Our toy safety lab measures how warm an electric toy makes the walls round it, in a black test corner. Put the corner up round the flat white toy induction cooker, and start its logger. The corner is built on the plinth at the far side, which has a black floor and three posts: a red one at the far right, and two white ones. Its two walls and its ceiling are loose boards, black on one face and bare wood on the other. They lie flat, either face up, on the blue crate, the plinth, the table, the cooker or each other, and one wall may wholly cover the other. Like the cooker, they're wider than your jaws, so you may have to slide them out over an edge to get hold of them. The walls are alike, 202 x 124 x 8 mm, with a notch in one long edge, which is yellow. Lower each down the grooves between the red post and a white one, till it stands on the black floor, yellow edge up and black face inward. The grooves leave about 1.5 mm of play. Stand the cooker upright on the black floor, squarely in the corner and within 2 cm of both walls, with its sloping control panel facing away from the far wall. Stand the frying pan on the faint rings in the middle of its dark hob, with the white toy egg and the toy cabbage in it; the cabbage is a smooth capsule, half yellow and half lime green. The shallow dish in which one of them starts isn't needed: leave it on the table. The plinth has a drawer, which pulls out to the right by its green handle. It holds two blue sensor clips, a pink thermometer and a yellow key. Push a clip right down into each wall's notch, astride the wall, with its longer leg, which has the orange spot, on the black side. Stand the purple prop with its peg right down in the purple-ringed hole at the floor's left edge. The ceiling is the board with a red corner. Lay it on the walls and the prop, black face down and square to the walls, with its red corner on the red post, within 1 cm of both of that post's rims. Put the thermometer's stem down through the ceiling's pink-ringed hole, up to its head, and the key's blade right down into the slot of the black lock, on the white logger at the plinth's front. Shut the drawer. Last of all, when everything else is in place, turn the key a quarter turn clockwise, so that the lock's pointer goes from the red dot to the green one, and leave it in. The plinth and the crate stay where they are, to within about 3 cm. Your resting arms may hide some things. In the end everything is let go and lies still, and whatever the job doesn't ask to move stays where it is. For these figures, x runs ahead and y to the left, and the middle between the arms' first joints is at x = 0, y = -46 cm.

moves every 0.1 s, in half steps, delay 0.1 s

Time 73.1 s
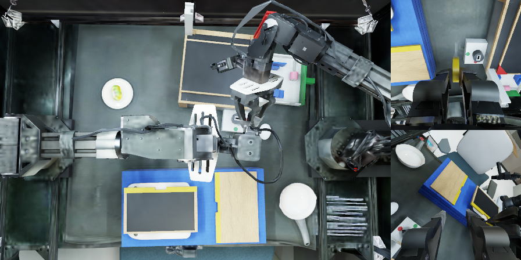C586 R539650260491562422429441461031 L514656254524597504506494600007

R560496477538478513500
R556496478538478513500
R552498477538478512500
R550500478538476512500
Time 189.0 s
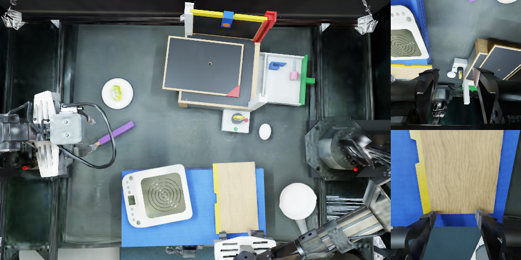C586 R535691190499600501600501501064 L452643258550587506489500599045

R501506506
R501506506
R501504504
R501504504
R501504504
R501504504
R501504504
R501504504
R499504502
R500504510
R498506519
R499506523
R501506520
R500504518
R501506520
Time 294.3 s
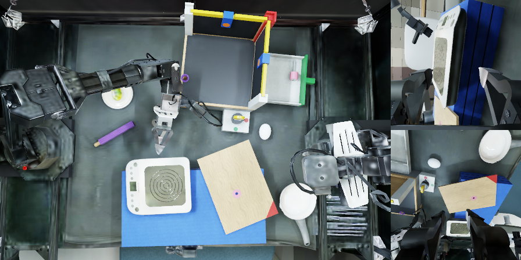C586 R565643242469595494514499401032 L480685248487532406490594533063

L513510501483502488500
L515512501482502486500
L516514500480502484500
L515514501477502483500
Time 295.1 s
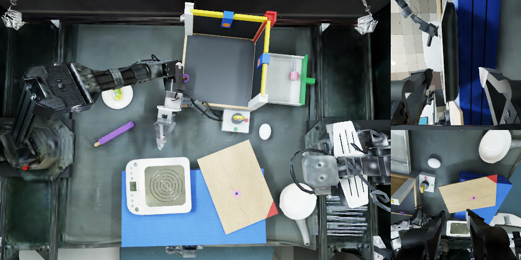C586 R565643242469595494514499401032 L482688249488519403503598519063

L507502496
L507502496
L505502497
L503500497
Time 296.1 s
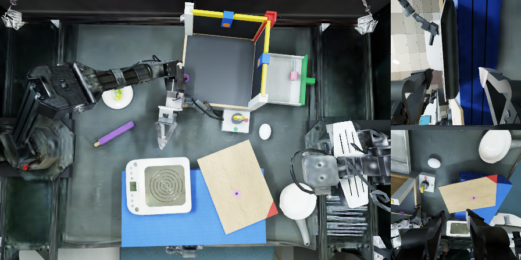C586 R565643242469595494514499401032 L483688249489517402504599516063

L490510443
L489506437
L491498453
L494494466
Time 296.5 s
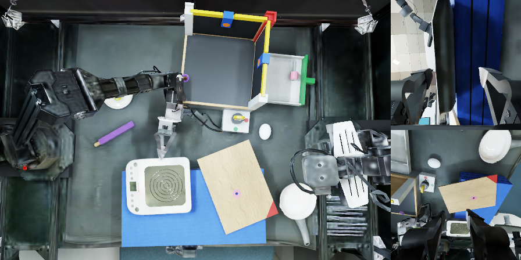C586 R565643242469595494514499401032 L482691241488516402503599516063

L496492482
L497490488
L497490495
L497490495
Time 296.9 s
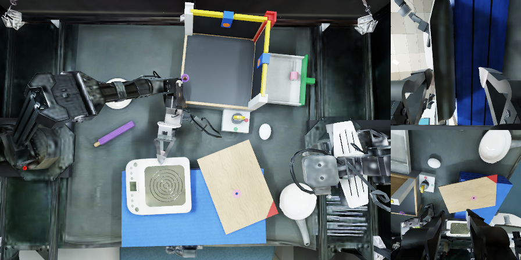C586 R565643242469595494514499401032 L482692238488516402503599516063

L497490497
L497490497
L497492497502502500460
L497496497502502500460
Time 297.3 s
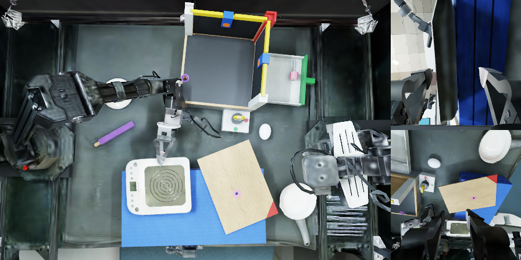C586 R565643242469595494514499401032 L482691238488517402504599516063

L498498499502502501460
L498512499503500503468
L498514499503500503472
L498514499501500504472
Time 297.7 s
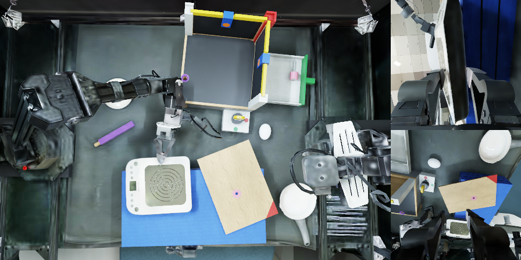C586 R565643242469595494514499401032 L482688237488516402506599516029

L498514499503500503472
L498494499493500506490
L500476498485500506490
L498460499477500508490
L500448498473500507490
L500446500471500507490
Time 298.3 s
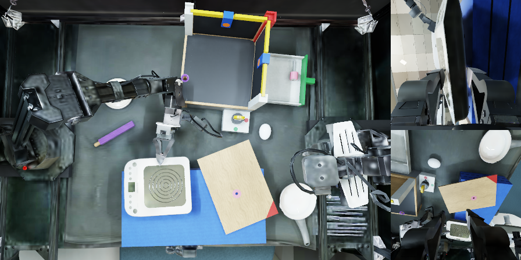C586 R565643242469595494514499401032 L482684237488509401503600509029

L500446502470500505490
L501464504480500503490
L501482504488500503490
L503494503
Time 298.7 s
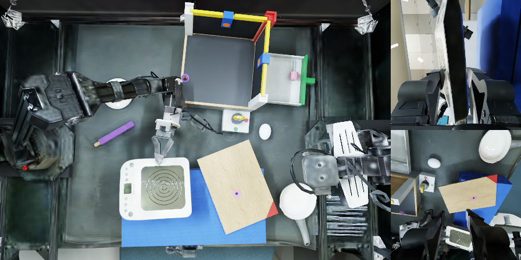C586 R565643242469595494514499401032 L481677237487497401502600497029

L503496503
L503498503
L503498503
L503498503
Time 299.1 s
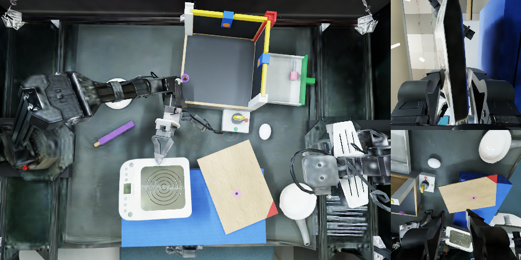C586 R565643242469595494514499401032 L481676237487495401501600495029

L503500503
hold
hold
hold
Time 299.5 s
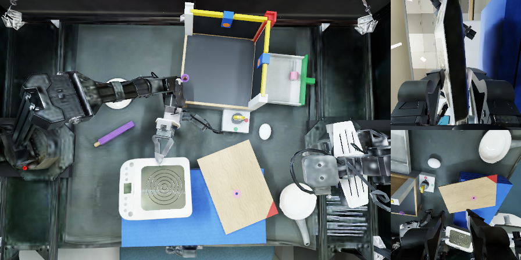C586 R565643242469595494514499401032 L482676237487494401501600494029

hold
L499486523501486498490
L499472546503472497490
L500476568505460495490
L501486580505454495490
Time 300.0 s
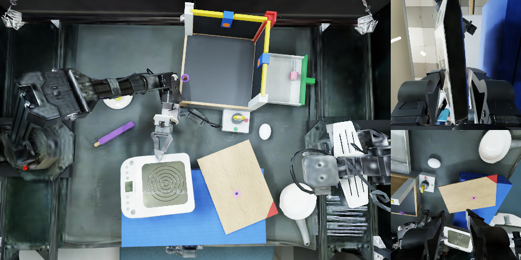C586 R565643242469595494514499401032 L482675241496495400501600495029

L501502580505454495490
L502506578505454495490
L505506579505454497490
L505506579503454497490
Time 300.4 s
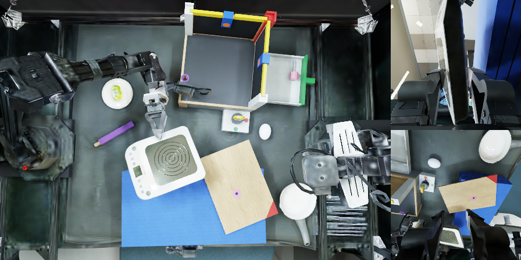C586 R565643242469595494514499401032 L483676255522497403503600497029

L505506579504454499490
L507504581504454499490
L509502580506454499490
L511500582506454499490
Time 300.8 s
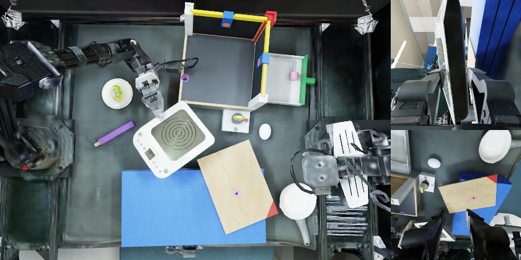C586 R565643242469595494514499401032 L485679269548498412502600499029

L514498583506454501490
L514496583507454502490
L514494583505454503490
L514492583505456505490
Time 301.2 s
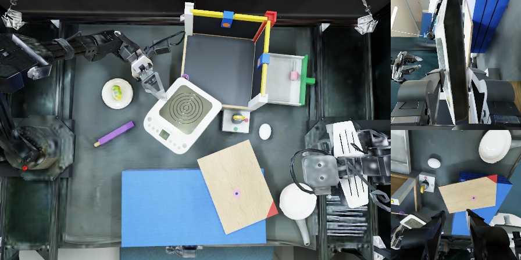C586 R565643242469595494514499401032 L488680284569501428500600501029

L516490585505456505490
L519490586506454507490
L520488582506456507490
L517488570506462507490
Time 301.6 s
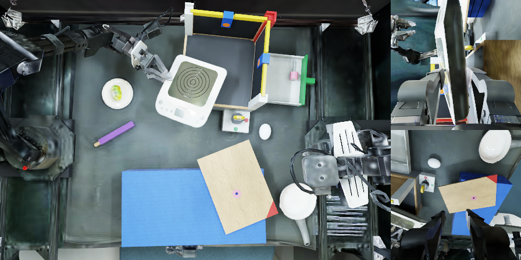C586 R565643242469595494514499401032 L492680299586505449495600503029

L512488559505470505490
L509496545503476503490
L506500535503482503490
L505502530505486503490
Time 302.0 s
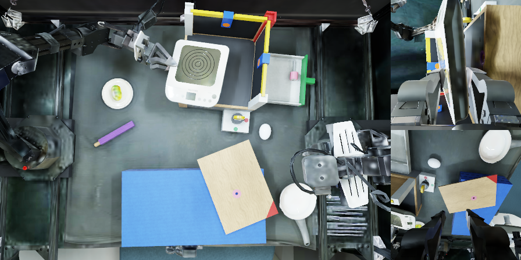C586 R565643242469595494514499401032 L495681309593509464491600503029

L503506522505490503490
L501506520504490501490
L501504520504492501490
L501508520502492501490
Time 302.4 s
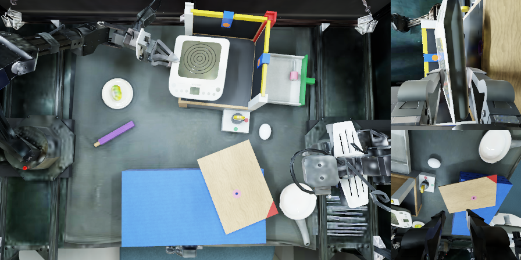C586 R565643242469595494514499401032 L496682312595511469490599503029

L503510520503492503490
L502508518502492501490
L499504515504494501490
L498504509
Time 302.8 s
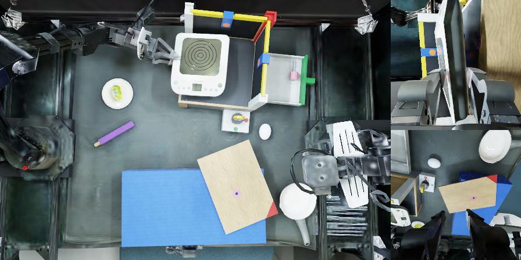C586 R565643242469595494514499401032 L496683314596512473488599502029

L498502507
L497502505
L497502505
L497500505
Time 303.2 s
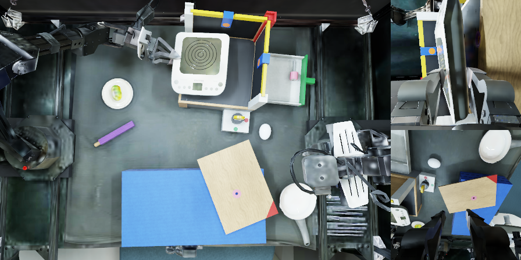C586 R565643242469595494514499401032 L496683315596512474488599503029

hold
hold
hold
hold
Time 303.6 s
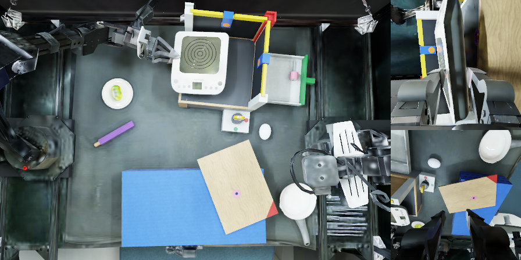C586 R565643242469595494514499401032 L496684316596513474488599504029

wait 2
L497502503509502510490
L491506506518502522490
L495502505515500519490
L499492506510500508490
L502494501
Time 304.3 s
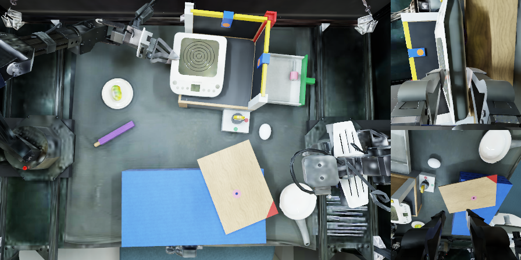C586 R565643242469595494514499401032 L495687316594524474478597510029

L502498501
L500502502
L502506501
L502506501
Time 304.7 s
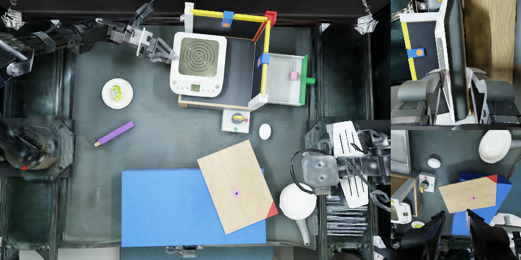C586 R565643242469595494514499401032 L495687316594524475478597512029

L502506501
L502504501
L502506500
L502506500
L500504502
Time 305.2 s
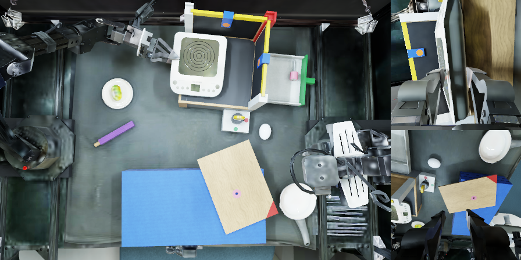C586 R565643242469595494514499401032 L495687316594524475479597512029

hold
L500504498
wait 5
L500502498498500500522
L500502498498500500522
L500502498500500500519
hold
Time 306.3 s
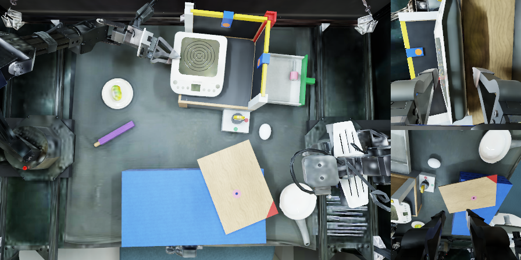C586 R565643242469595494514499401032 L495688316594524475478597511047

hold
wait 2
L477492506
L456488513
L446482517
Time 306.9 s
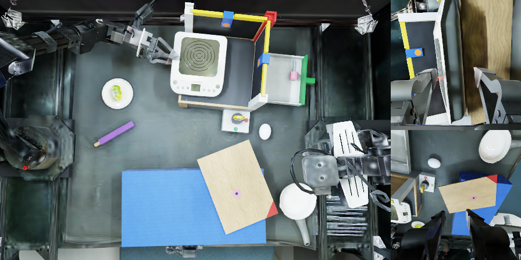C586 R565643242469595494514499401032 L493688316593524474478597511049

L448476516
L459478510
L476480504
L485486499516506500500
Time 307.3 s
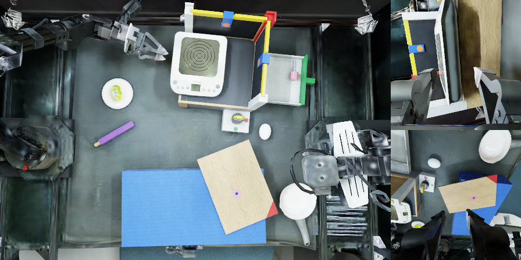C586 R565643242469595494514499401032 L485687319594524475478597511049

L492486494531510501500
L494488493541514500500
L498490492544516502500
L500492490544516502514
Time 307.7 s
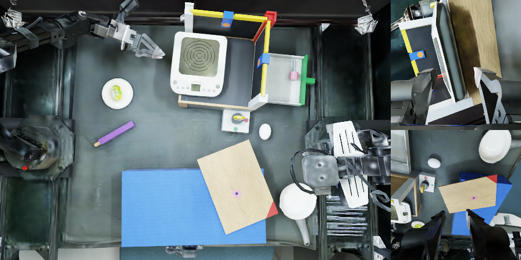C586 R565643242469595494514499401032 L484686319592528474478594525049

L504490491544516502514
L504490491544518502509
L504490491544518504500
L505490495546518503500
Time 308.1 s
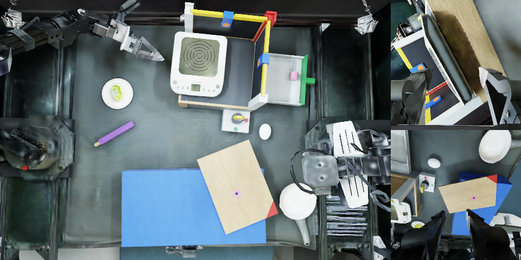C586 R565643242469595494514499401032 L483687318589538474479583552063

L505488495546518501500
L505490495546518501500
L505490497544516502500
L505492495544518502500
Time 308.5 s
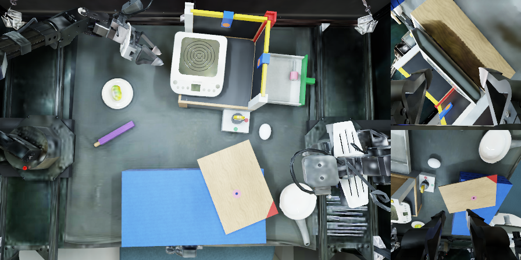C586 R565643242469595494514499401032 L483687317585547476484566574063

L503494495544518502500
L501496494542518504500
L501496494542518504500
L501496496542518504500
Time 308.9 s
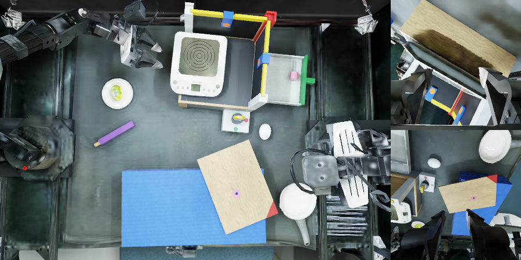C586 R565643242469595494514499401032 L483687317582554480492545589063

L501498496542518504500
L503496497542518502500
L501498498542516502500
L505500497542516502500
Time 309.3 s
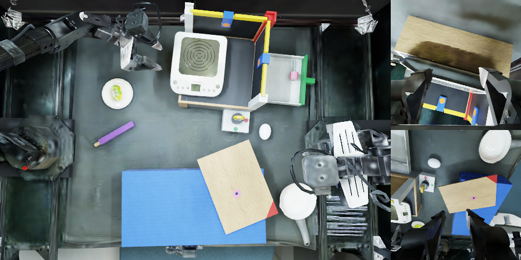C586 R565643242469595494514499401032 L483688317578561486501521598063

L508498498542518502500
L508496498527512502500
L505494497513506501500
L503494495
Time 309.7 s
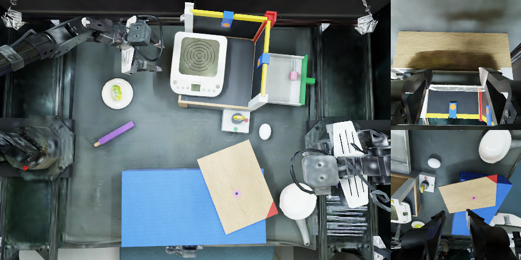C586 R565643242469595494514499401032 L483688317576564492510501600063

L503494495
L503494495
L505492495
L503494495
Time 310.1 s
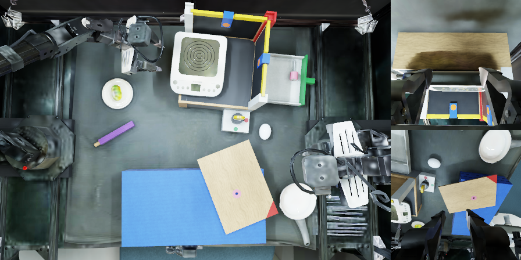C586 R565643242469595494514499401032 L483688317576564493510500600063

L501496498
hold
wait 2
L515500501
L526500498
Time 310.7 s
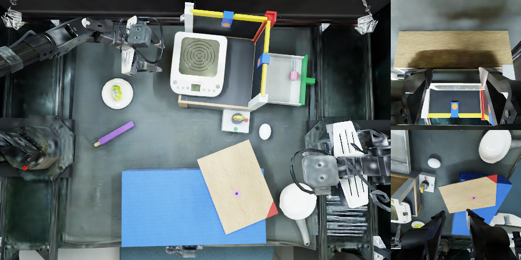C586 R565643242469595494514499401032 L484688317576564493510499599063

L538500497
L545502500
L544506502
L544506502
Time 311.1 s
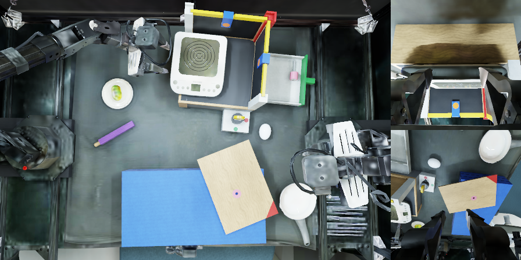C586 R565643242469595494514499401032 L489687315576564493511499599063

L544506502
L546506501
L547506499
L547504499
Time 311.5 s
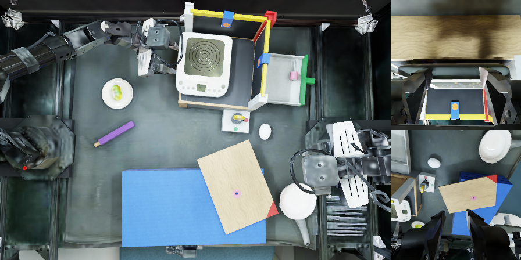C586 R565643242469595494514499401032 L495687315576564493510499599063

L547504499
L547504499
L543506500
L539504501
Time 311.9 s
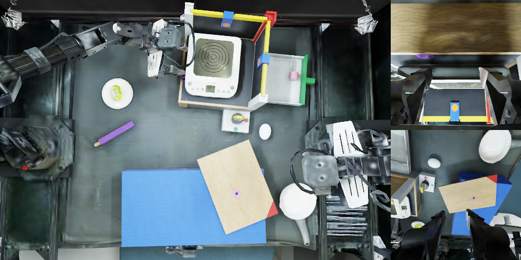C586 R565643242469595494514499401032 L502687315576564493510499599063

L533504502
L523504503
L521502501
L523504501
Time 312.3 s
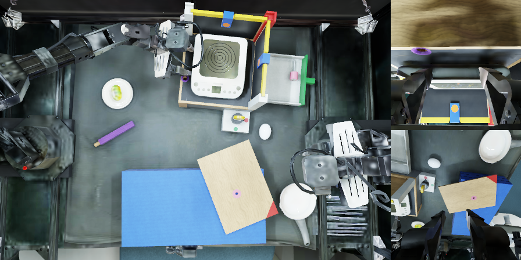C586 R565643242469595494514499401032 L506687314576564493511499599063

L525504502
L525504502
L523504501
L517504502
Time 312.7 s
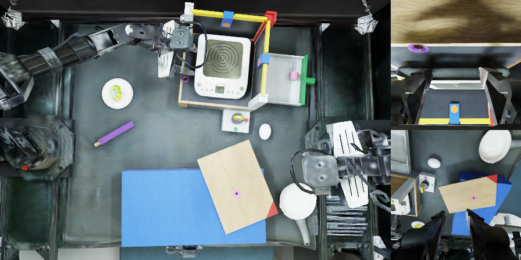C586 R565643242469595494514499401032 L508687314576564493510499599063

L513502503
L509504502
L509502504
L509502504
L509504502
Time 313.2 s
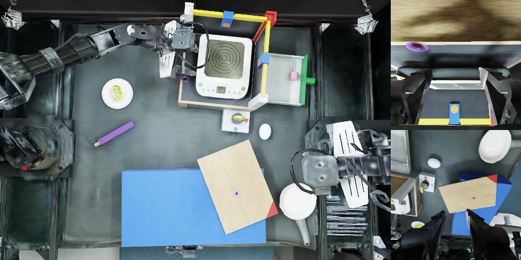C586 R565643242469595494514499401032 L509687314576564493511499599063

L506502501
L504500501
hold
hold
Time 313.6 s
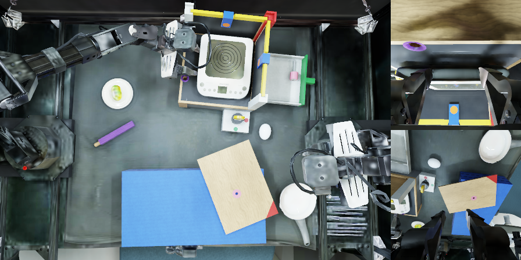C586 R565643242469595494514499401032 L510688314576564493511499599063

hold
hold
R510520481502484500500 L478500503
R519538458505468497500 L460502503
R518536463505472497500 L460500503
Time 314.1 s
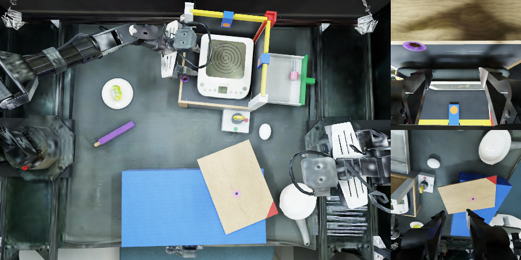C586 R566645240470595494518499402032 L510688314576565492511499599063

R516532465505472497500 L446478497494494501500
R517534467506474499500 L434464481491492504500
R520536462505470497500 L427456470489492507500
R522536462505468497522 L435454460488492509500
